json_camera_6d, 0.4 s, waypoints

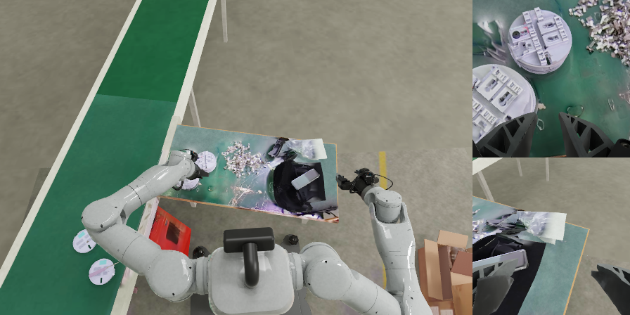R 460 69 1189, -18 -41 89, 98 -18 11, 79. L -174 78 1311, 16 19 97, 96 18 -19, 21. Camera 1299, -2 -49 -87
{"right": {"position": [0.460, 0.069, 1.189], "rotation": [-0.113, -0.893, -0.437, 0.978, -0.178, 0.111], "gripper": 0.079}, "left": {"position": [-0.174, 0.078, 1.311], "rotation": [0.215, -0.965, 0.152, 0.964, 0.184, -0.193], "gripper": 0.021}}

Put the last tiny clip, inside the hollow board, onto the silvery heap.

{"right": {"position": [0.460, 0.070, 1.189], "rotation": [-0.113, -0.892, -0.437, 0.978, -0.178, 0.110], "gripper": 0.079}, "left": {"position": [-0.317, 0.148, 1.273], "rotation": [0.314, -0.921, 0.232, 0.940, 0.267, -0.213], "gripper": 0.022}}
